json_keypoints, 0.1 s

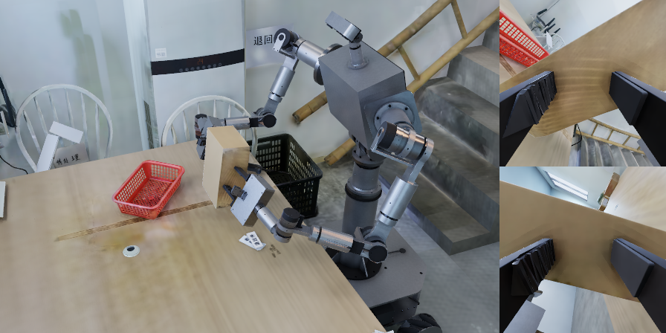R 452 -62 221, 9 99 5, 38 1 -92, 67. L 442 101 223, 18 -98 7, -54 -4 84, 66. Camera 883 1474 1259, -28 -78 -56, -94 34 0
{"right": {"points": [441.0, -181.8, 215.1, 435.2, -63.0, 261.4, 468.6, -62.0, 180.7]}, "left": {"points": [420.2, 218.8, 214.7, 419.2, 99.3, 258.8, 465.2, 103.0, 186.8]}}

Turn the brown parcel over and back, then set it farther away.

{"right": {"points": [441.1, -180.3, 213.8, 421.4, -62.2, 258.4, 477.3, -59.9, 191.2]}, "left": {"points": [421.9, 218.1, 214.3, 407.4, 98.0, 254.1, 472.7, 102.2, 199.3]}}
